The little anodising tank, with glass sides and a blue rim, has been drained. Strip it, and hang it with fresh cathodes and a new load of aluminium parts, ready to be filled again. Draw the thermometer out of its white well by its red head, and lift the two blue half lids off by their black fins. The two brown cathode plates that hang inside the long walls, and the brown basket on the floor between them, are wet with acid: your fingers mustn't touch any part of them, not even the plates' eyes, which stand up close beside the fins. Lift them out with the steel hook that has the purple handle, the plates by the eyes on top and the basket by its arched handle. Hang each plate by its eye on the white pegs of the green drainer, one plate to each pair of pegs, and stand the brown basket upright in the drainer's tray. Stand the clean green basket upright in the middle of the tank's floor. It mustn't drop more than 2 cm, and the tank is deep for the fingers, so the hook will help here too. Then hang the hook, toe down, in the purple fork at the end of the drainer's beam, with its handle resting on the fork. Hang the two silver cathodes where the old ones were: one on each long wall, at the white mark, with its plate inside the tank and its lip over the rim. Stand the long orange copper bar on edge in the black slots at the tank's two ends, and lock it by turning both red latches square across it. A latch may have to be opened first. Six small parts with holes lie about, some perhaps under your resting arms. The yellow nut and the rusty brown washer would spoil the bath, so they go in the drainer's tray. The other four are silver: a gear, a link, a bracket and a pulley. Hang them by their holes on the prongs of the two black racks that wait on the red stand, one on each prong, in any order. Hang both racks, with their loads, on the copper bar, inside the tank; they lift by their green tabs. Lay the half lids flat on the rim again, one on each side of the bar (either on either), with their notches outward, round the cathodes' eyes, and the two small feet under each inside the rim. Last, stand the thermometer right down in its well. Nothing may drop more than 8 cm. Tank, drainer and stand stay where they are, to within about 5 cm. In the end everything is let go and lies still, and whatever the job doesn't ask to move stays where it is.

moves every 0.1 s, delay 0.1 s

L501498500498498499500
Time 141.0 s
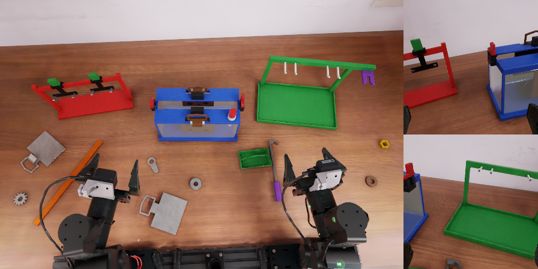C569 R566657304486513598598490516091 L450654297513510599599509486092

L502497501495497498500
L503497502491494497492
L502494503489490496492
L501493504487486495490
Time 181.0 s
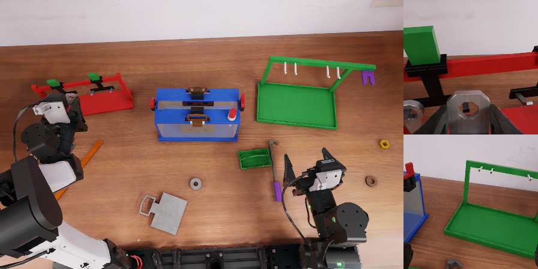C569 R566657304486513598598490516091 L406669346493518598600501506032

L498508499
L499505499
L499504499
L499504499
L499505499
L499505499
L498504499
L498504499
L499504499
L499504499
L499504499
L498507497
L498510496
L499512495
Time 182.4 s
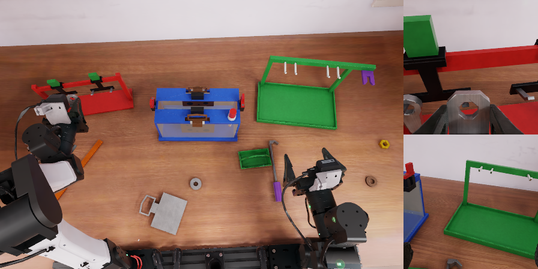C569 R566657304486513598598490516091 L406670346494519598600501506032

L500508497499500500490
L500504498
L500503498
L500503498
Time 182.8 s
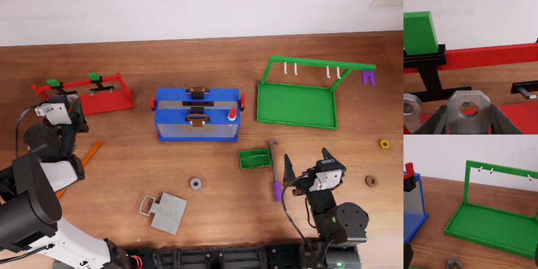C569 R566657304486513598598490516091 L406670347493518598600502506032

L500503498
L500503498
L500503498
L500503498
L500502498
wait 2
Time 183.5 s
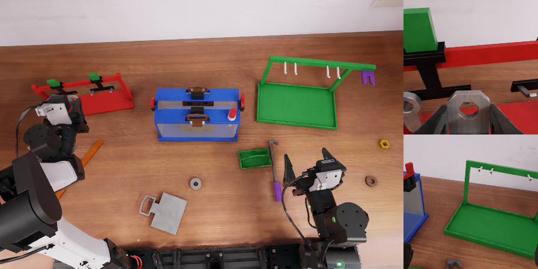C569 R566657304486513598598490516091 L406671346494519598600501506032

hold
L501502498500498499490
L501503498500497498490
L501503498500496498490
L500502499500495499490
L499502499500494498490
L500501500500494498490
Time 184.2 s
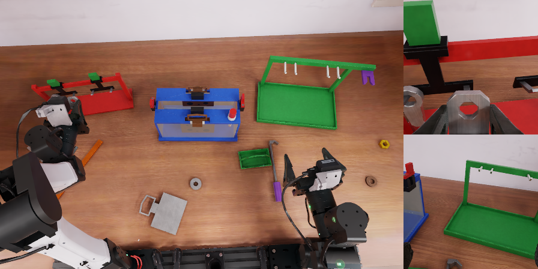C569 R566657304486513598598490516091 L405672346491520598600501509032

L501500501501494498490
L501499501501494499490
L501500501501494498490
L501501500500495498490
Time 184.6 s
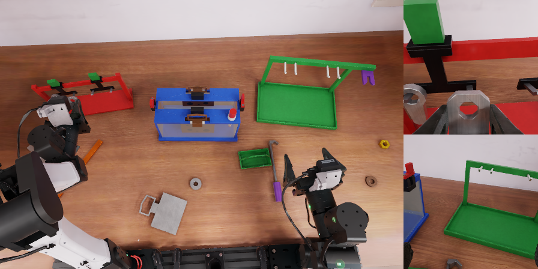C569 R566657304486513598598490516091 L405672346486520597599501514032

L498496506501495499490
L497492512501496499490
L497492514500497499490
L497490516501498500490
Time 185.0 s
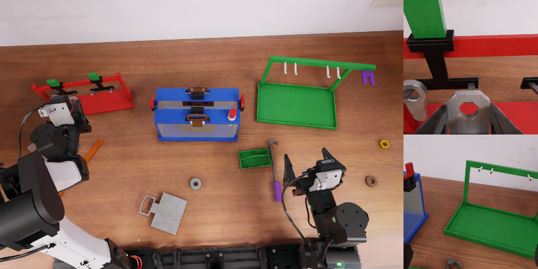C569 R566657304486513598598490516091 L404673347484522596599500516032

L498492511501498500490
L500494507
L501497504501499500490
L501497504
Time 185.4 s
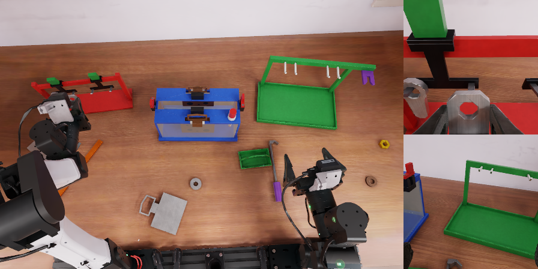C569 R566657304486513598598490516091 L404673348484523596599500517032

L501497504
L501497504
L501497504
L501497504
L501497504
L501497503
L501497503
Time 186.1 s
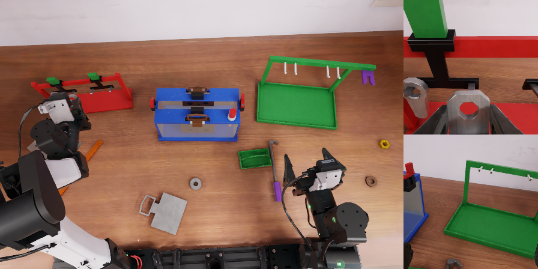C569 R566657304486513598598490516091 L404673348482523596598500518032

L501497503
L501497503
L501497503
L501497503
L501497503
L500497502
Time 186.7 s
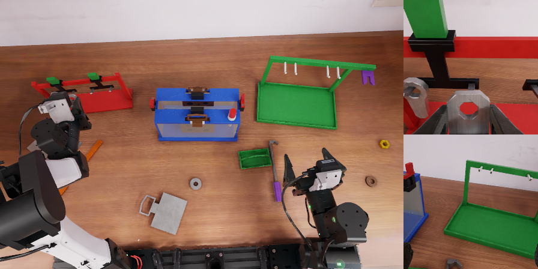C569 R566657304486513598598490516091 L404673348482523596598500519032

L500498502
hold
L499503498
L499503498
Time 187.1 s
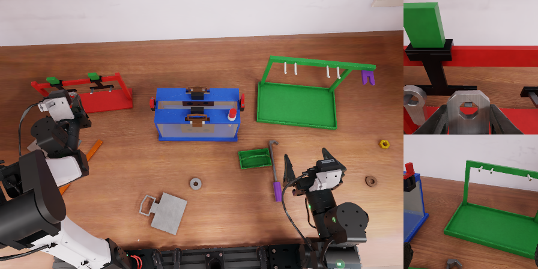C569 R566657304486513598598490516091 L404671349482522596598500518032

L498499501500501500490
L496495505500502501490
L496496505
L498499502499503500490
L497499501499503500490
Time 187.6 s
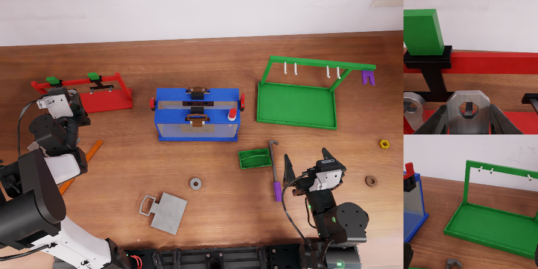C569 R566657304486513598598490516091 L404671351484523596599500517032

L497499501499503500490
L498499501499504500490
L498499500499504500490
L499502497499503500490
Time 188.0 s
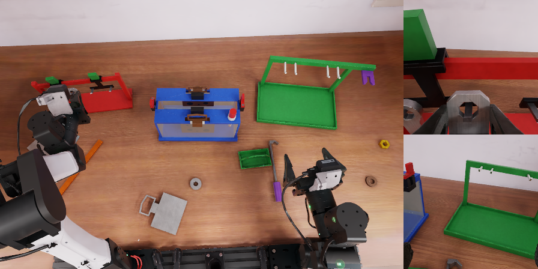C569 R566657304486513598598490516091 L405670353487524596599499514032

L499504494
L499506493
L499506493
L499506493
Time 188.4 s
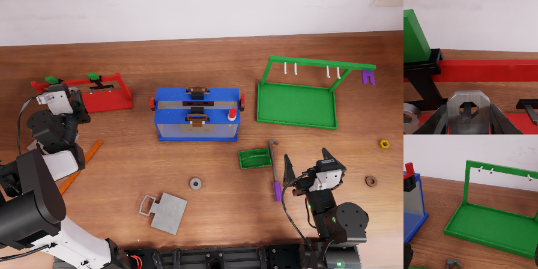C569 R566657304486513598598490516091 L405670353488524596599498513032

L499507493
L499507493
L499508493
L499508493
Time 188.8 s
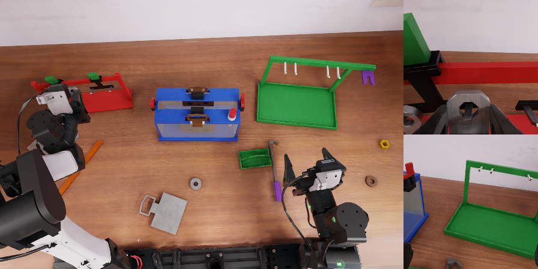C569 R566657304486513598598490516091 L405670352488524596599499512032

L499506495
L499504498
L500503499
L500503499
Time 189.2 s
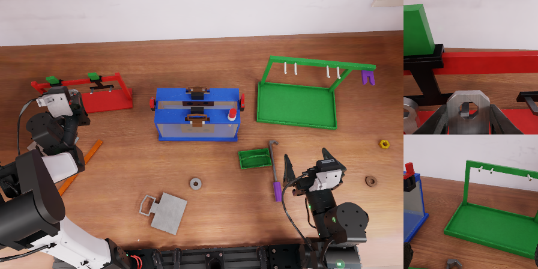C569 R566657304486513598598490516091 L405671351489524596599499512032

L499503499
L499503499
L500503499
L499503499
L499503499
L499503499
L499503499
L499503499
L500502499
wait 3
L499498503
L498495506500499500490
L498496507499498500490
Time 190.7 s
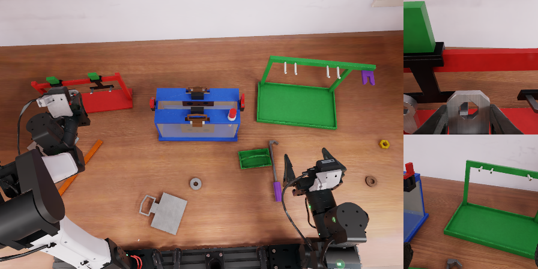C569 R566657304486513598598490516091 L405672351489525596599499512032

L497495509
L495493510499497501490
L495492511
L495492511499497500490
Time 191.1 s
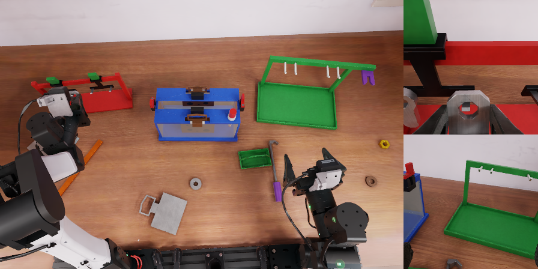C569 R566657304486513598598490516091 L404674351488529595599498514032

L495491511
L497493508500498501490
L498496505
L498496504500499501514
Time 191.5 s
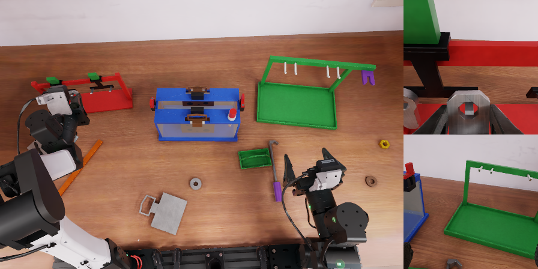C569 R566657304486513598598490516091 L404674352488530595599498514032

L498497504500499501512
L499496505500499501510
L499496505
L498496505
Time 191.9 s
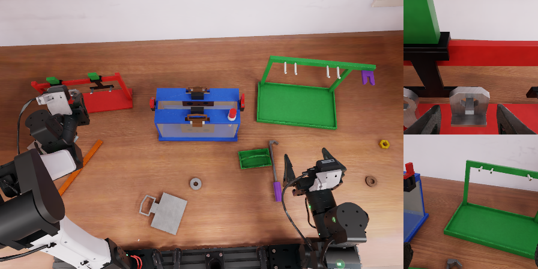C569 R566657304486513598598490516091 L404674352488530594599498514043

L498496505
L499487494502499502500
L501478483503499503500
L509478471501500503500
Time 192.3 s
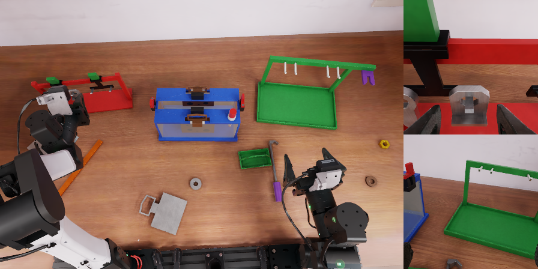C569 R566657304486513598598490516091 L405675350488532594599498514043

L513474465500501503500
L511480473500502502500
L519487478496504503500
L527493479493506504500
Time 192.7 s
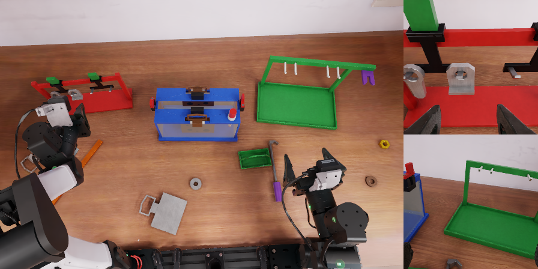C569 R566657304486513598598490516091 L408671340488535593599499513043

L536492477492508505500
L527487487496507506500
L528489486495507506500
L530494482493507506500
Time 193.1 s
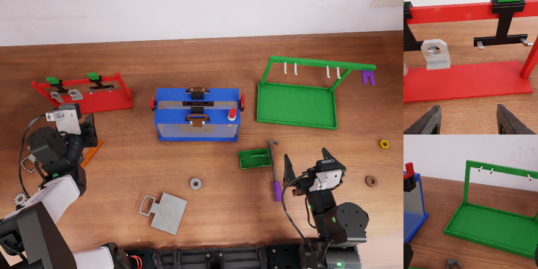C569 R566657304486513598598490516091 L417672333495545589600502505043

L537494478492509506500
L525491486496506506500
L524492485495506506506
L528496481492506506506
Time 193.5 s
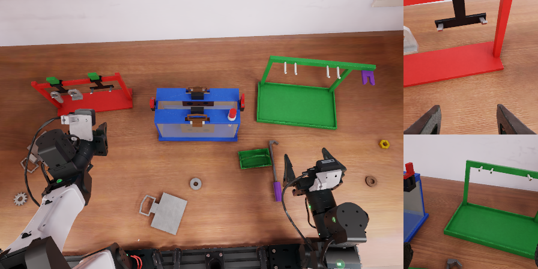C569 R566657304486513598598490516091 L428672326501554584600504496045

L535495477491508506500
L524491485496505506500
L523488487496505506500
L527487485494505505500
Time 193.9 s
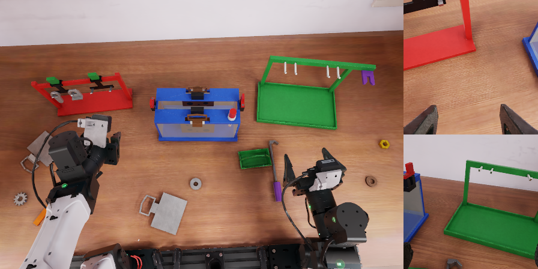C569 R566657304486513598598490516091 L438673319507563577599506486048

L532481486495506505500
L531476489497506506500
L530476489497506506500
L531479487496505505500
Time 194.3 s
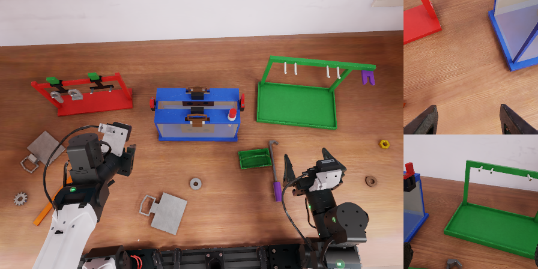C569 R566657304486513598598490516091 L451673311513574566596507473048

L521480493499502504500
L521481493499501503506
L524483489496502503506
L531484485494504503500
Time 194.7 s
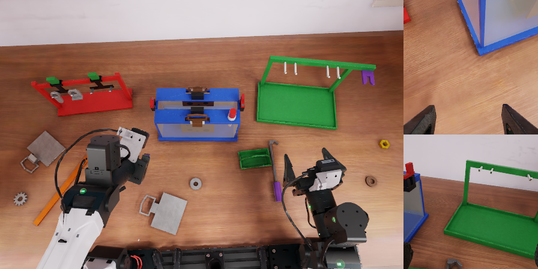C569 R566657304486513598598490516091 L461674304515581556593507464054

L523482493498502502500
L523483493498501502500
L527486489495502503500
L533488485493504503500
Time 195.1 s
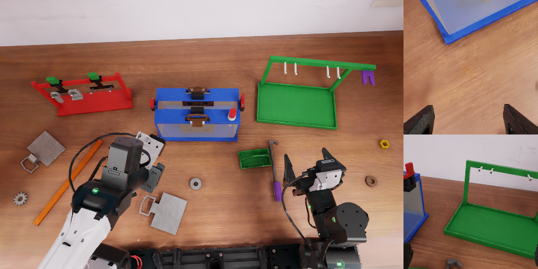C569 R566657304486513598598490516091 L471673297518587546589505455054

L524488492496501502500
L525488492497501502500
L529489488495502502500
L535490484493504502500
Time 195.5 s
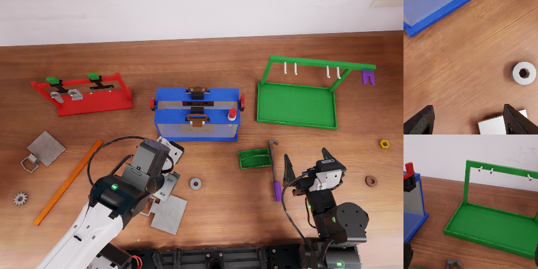C569 R566657304486513598598490516091 L480674291518592535585503448054

L526489490496501501500
L526496494497501500500
L527502496497501499500
L528505496496502499500
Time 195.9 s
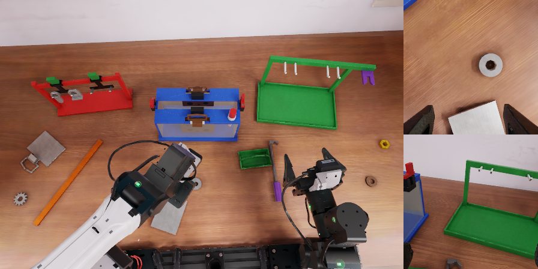C569 R566657304486513598598490516091 L489676286517595525582501443054

L525501499
L518500501500500498500
L512501501
L507503501500499499500
